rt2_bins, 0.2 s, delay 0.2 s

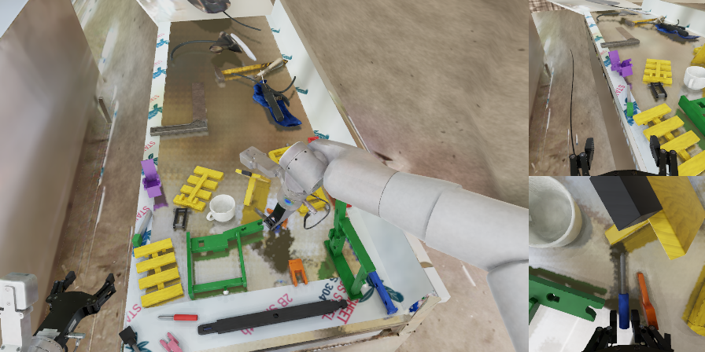R 585 -28 18, 23 15 -96, 56 -83 0, 17. L 458 359 91, 93 -20 -30, -21 -98 0, 70. Camera 121 71 694, 68 -10 -73, -15 -99 0

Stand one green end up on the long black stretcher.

0 124 127 139 128 128 129 187 128 128 128 128 128 128 0
